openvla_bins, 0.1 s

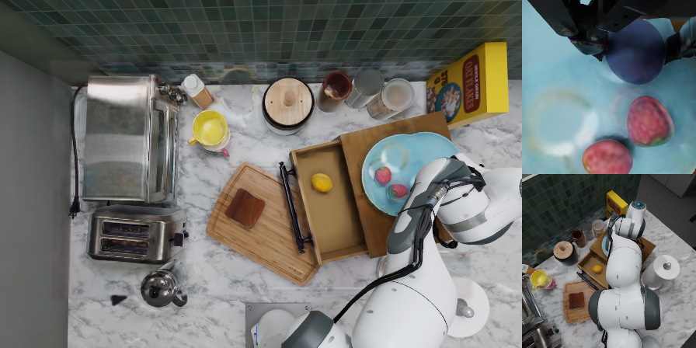R 491 43 894, 2 4 100, -8 100 -4, 65. Camera 1070, -2 -4 -100

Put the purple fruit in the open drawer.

128 128 120 128 128 128 78
